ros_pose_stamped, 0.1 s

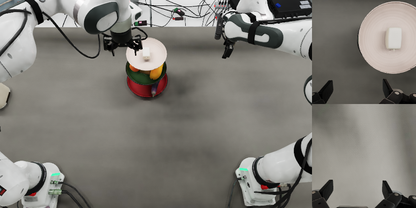R 608 -408 216, 1 0 -100, 97 -26 0, 89. L 467 104 379, 4 3 -100, 4 -100 -3, 89. Camera -55 -1 1053, 39 -3 -92, -3 -100 2
right_pose: {position: {x: 0.6077, y: -0.4079, z: 0.2157}, orientation: {x: 0.794, y: 0.608, z: 0.003, w: 0.001}}
right_gripper: {position: 0.0886}
left_pose: {position: {x: 0.4666, y: 0.1043, z: 0.3793}, orientation: {x: -1.000, y: -0.017, z: -0.018, w: 0.013}}
left_gripper: {position: 0.0888}

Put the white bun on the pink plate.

right_pose: {position: {x: 0.6079, y: -0.4080, z: 0.2157}, orientation: {x: 0.794, y: 0.608, z: 0.003, w: 0.001}}
right_gripper: {position: 0.0888}
left_pose: {position: {x: 0.4542, y: 0.1045, z: 0.3837}, orientation: {x: -1.000, y: -0.001, z: 0.002, w: 0.000}}
